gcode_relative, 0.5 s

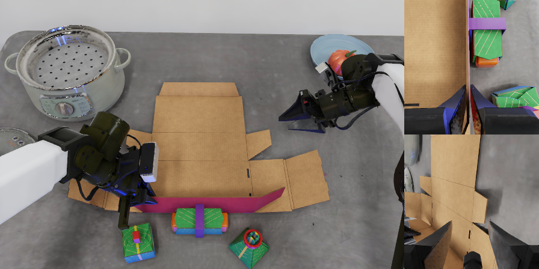R 456 -200 87, 6 77 -63, 7 -64 -77, 43. L 272 100 69, -1 -49 -87, -100 0 1, 2. Camera 1 9 689, 57 -1 -82, -1 -100 1

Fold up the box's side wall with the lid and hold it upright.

T1 G91 G1 X2.1 Y20.9 Z-38.0 A-1.6 B2.7 C0.3 S42.4
T2 G91 G1 X-0.9 Y0.2 Z-0.2 A0.2 B0.6 C0.6 S0.0
